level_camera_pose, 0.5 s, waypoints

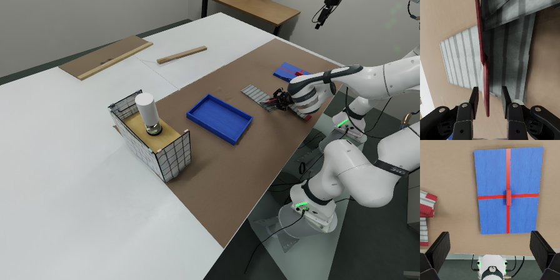R 712 354 1160, 4 100 -5, 63 1 77, 88. L 467 663 802, -37 76 54, 43 65 -62, 34. Camera 717, 9 81 58, 99 -11 0
R678589540504600495563501577088 L617666451463576554543565438034

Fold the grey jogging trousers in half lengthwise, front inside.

L617664453462574555542567439000
